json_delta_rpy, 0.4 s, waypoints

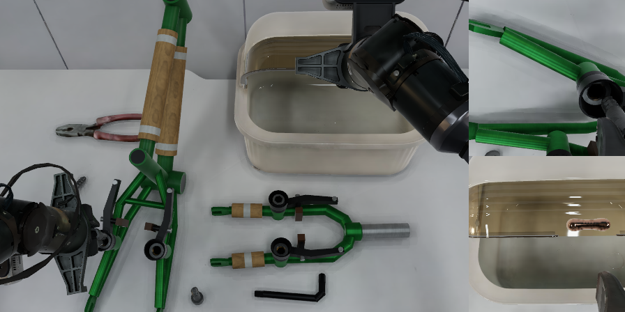R 468 -129 319, 64 -1 -77, -2 -100 -1, 12. L 301 255 142, 35 -7 -93, 92 20 33, 20. Camera -13 -8 852, 54 6 -84, 3 -100 -5

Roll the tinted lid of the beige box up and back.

{"right": {"position": {"x": 0.0, "y": -0.1, "z": 0.0}}, "left": {"position": {"x": 0.8, "y": 0.6, "z": -4.5}, "rotation": {"roll": 0.0, "pitch": 0.2, "yaw": 0.0}, "grip": 0.09}}
